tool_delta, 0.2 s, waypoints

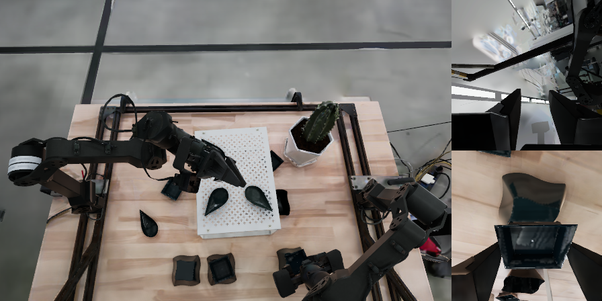R 211 832 3, -12 94 32, -95 -1 -33, 60. L 26 493 144, 74 -27 -61, 44 88 15, 24. Camera 914, 0 92 39, 100 0 0

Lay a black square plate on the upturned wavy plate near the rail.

R505499511500498500459 L500500500500500500499
